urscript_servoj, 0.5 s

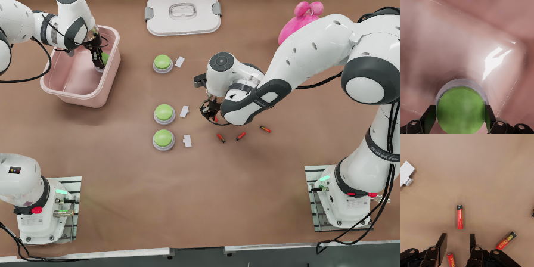R joints 41 15 14 -137 -10 152 44, 276 -108 58, 0 0 -100, 35 -94 0, 31. L joints -9 24 -9 -122 6 149 -123, 558 354 62, 3 -1 -100, 98 18 3, 66. Camera -272 -23 1195, 39 -1 -92, -5 -100 -1
servoj([0.7239, 0.2643, 0.2397, -2.3851, -0.1808, 2.6520, 0.7635]) # right
rq_move(160) # right
servoj([-0.1496, 0.4152, -0.1574, -2.1348, 0.1108, 2.6008, -2.1430]) # left
rq_move(55) # left

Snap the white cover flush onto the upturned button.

servoj([-0.1618, 0.4773, -0.1402, -2.1310, 0.1282, 2.6762, -2.1607]) # left
rq_move(172) # left
